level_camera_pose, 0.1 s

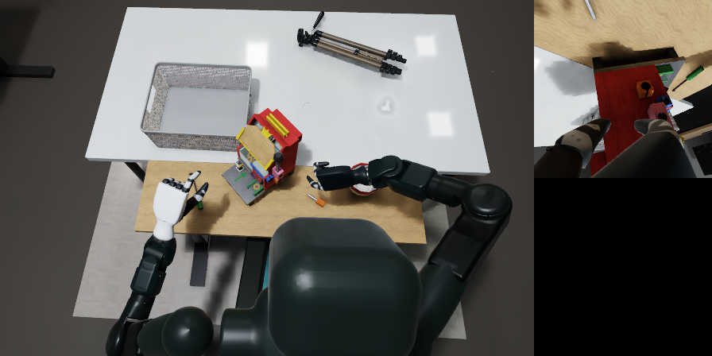R 120 948 411, -56 73 38, -73 -22 -65, 23, tips -30 59 214, -22 99 207, -28 67 143, -46 80 131, -69 90 130. L -191 873 370, 66 5 75, -26 -92 29, 41, tips 6 62 219, 0 122 214, 16 73 152, 34 84 140, 58 94 142. Camera 1137, -1 92 39, 100 1 0
R530737353444573538427478435023t500500500i500500500m500500500r500500500l500500500 L452718343566505575474408529041t500500500i500500500m500500500r500500500l500500500

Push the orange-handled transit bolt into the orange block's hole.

R532743351444575537429480432030 L456717343570508571476409534052t500499500
